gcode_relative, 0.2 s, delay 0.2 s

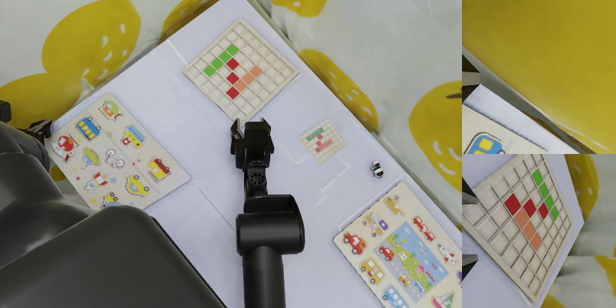R 338 160 37, 51 67 -55, 79 -61 0, 51. L -60 476 22, 52 40 -75, 61 -79 0, 0. Camera 166 20 831, 11 14 -98, 78 -62 0

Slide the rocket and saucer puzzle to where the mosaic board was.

T1 G91 G1 X-1.2 Y-40.9 Z4.4 A-1.8 B1.4 C-5.6 S36.8
T2 G91 G1 X-0.1 Y-13.1 Z0.2 A0.0 B-0.5 C-2.4 S0.0
